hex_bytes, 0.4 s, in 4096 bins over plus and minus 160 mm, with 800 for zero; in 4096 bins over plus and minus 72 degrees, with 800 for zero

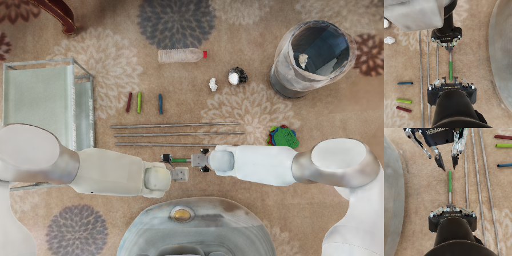R 40 1050 7, -26 97 0, 0 0 100, 8. L -72 989 2, 10 98 18, 2 18 -98, 26. Camera 1063, 1 99 14, 100 -1 0

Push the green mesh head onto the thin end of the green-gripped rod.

8038008048017F8802CD57FC7FB805800800800BCE
